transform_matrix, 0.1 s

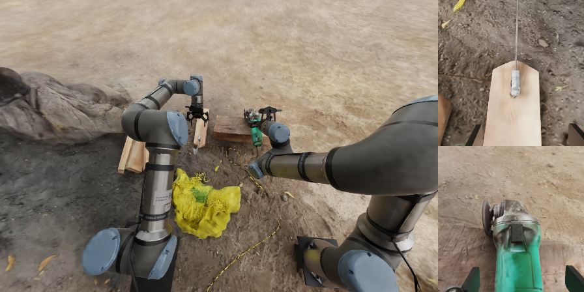R 663 -163 215, 74 9 -67, 11 -99 0, 88. L 696 232 101, -52 1 -86, -8 100 6, 88. Camera 86 24 900, 50 5 -87, 7 -100 -2
right matrix: 0.667 0.112 0.737 0.663 0.072 -0.994 0.086 -0.163 0.742 -0.004 -0.670 0.215; gripper: 0.088
left matrix: -0.853 -0.077 -0.516 0.696 -0.099 0.995 0.014 0.232 0.512 0.063 -0.856 0.101; gripper: 0.088

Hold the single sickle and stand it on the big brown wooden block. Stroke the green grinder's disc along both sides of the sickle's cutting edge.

right matrix: 0.666 0.112 0.737 0.663 0.072 -0.994 0.086 -0.163 0.742 -0.004 -0.670 0.215
left matrix: -0.852 -0.017 -0.523 0.697 -0.042 0.998 0.037 0.223 0.521 0.054 -0.852 0.087
